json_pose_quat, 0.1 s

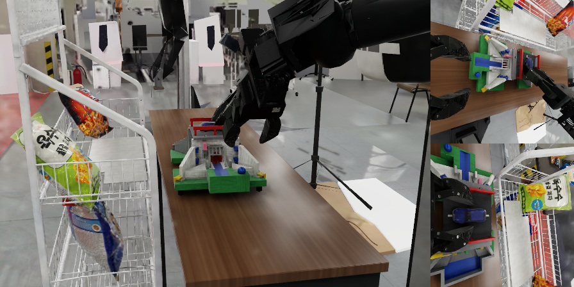R 459 -85 138, 64 -2 -77, -10 -99 -6, 48. L 438 151 162, -1 -65 -76, -100 1 0, 56. Camera 698 1046 438, -20 -94 -29, -98 21 0
{"right": {"position": [0.459, -0.085, 0.138], "rotation": [0.012, -0.938, 0.055, -0.342], "gripper": 0.048}, "left": {"position": [0.438, 0.151, 0.162], "rotation": [0.245, 0.659, -0.669, 0.242], "gripper": 0.056}}

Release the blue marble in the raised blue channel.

{"right": {"rotation": [0.012, -0.938, 0.055, -0.343]}, "left": {"position": [0.438, 0.149, 0.162], "rotation": [0.243, 0.658, -0.671, 0.241], "gripper": 0.055}}
